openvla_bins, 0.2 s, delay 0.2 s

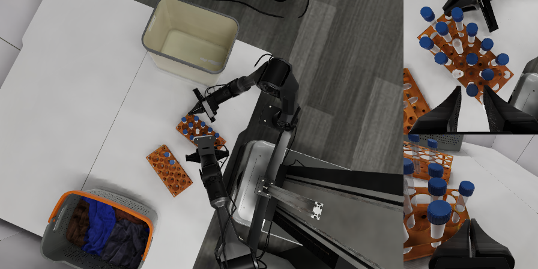R -48 -97 981, -84 43 34, -51 -84 -19, 0. L 17 58 897, -6 -30 95, 99 -10 3, 30. Camera 1033, 1 -12 -99

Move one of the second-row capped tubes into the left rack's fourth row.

128 128 128 127 128 128 0 128 129 142 128 128 128 76
